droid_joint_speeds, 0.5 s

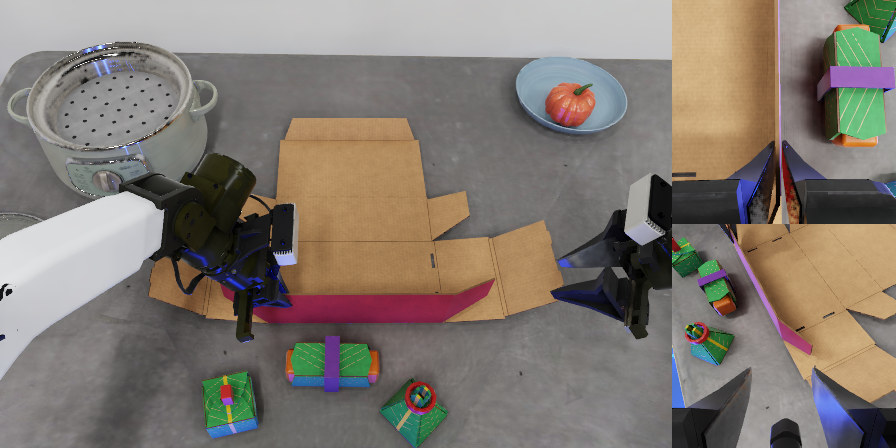R joints -14 83 73 -73 -44 -72, 289 -248 177, 21 66 -72, 90 -43 -13, 43. L joints -26 105 75 -45 25 60, 317 65 67, -1 -49 -87, -100 0 1, 2. Camera 1 9 689, 57 -1 -82, -1 -100 1

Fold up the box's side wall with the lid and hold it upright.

[0.13, 0.40, 0.23, 0.13, -0.01, 0.67, 0.52, 0.07, -0.31, -0.37, 0.02, 0.02, 0.09, 1.00]
